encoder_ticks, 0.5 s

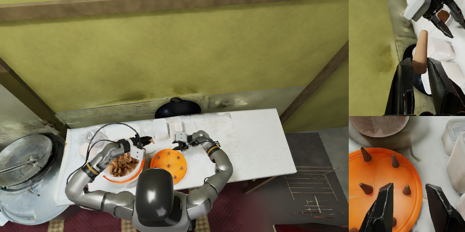R joints -67 -53 70 23 51 0 61, 316 -52 133, -1 77 -63, 100 1 -1, 31. L joints -63 93 -41 -30 -35 -2 -37, 278 59 299, 45 -79 -41, -55 12 -83, 14. Camera -88 -49 1114, 52 -1 -86, -1 -100 0
1285,1445,2845,2308,2627,2049,2744,31,1332,3105,1579,1710,1648,2025,1627,14

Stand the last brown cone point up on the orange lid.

1285,1445,2845,2308,2627,2049,2744,31,1326,3096,1581,1706,1630,2016,1622,11
